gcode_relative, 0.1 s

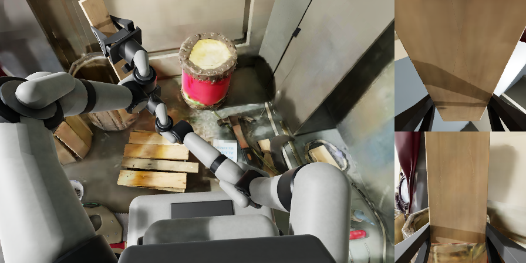R 537 210 349, 71 68 17, 69 -72 -1, 55. L 563 232 562, 70 67 24, -69 72 1, 55. Camera 14 21 990, 45 -3 -89, -7 -100 0

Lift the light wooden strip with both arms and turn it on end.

T1 G91 G1 X0.4 Y0.0 Z-0.5 A-0.1 B0.0 C0.1 S44.6
T2 G91 G1 X-0.1 Y0.0 Z-0.9 A-0.2 B0.0 C0.1 S14.3
